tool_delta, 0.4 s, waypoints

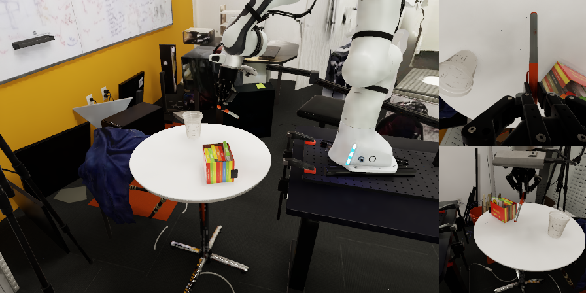R 11 484 1148, -18 97 -14, 59 -1 -81, 15. Camera 681, 0 51 86, 100 0 0

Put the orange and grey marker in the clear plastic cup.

R440387467486443473485
